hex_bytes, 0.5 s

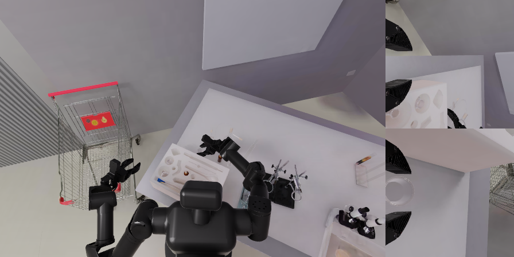R 37 1414 696, -60 76 24, 36 0 93, 59. L -368 1180 499, 42 52 74, 87 -1 -49, 45. Camera 1478, -1 85 53, 100 1 0

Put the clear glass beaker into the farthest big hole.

7C580184B7FD7FA803A5880080080080080080090C
